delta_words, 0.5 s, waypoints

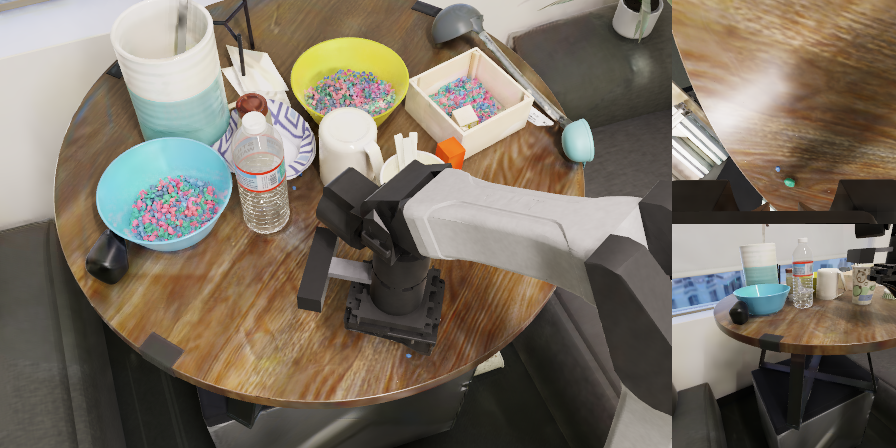R 107 749 356, -1 100 -3, 21 3 98, 26. Camera 792, 0 82 57, 100 0 0

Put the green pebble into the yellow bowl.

R right 3 down 19 away 2 tipaway 1 tipright 1 close 1
